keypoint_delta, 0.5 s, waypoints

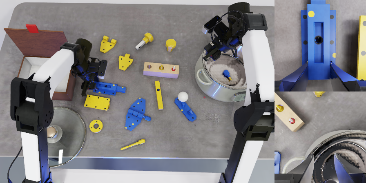R 277 700 476, -17 94 28, 77 -5 63, 29. L -164 863 417, 26 96 -4, -17 0 -99, 28. Camera 882, 1 91 41, 100 -1 0

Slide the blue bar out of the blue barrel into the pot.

R416483488471487510459479533 L499500501503500527493500473
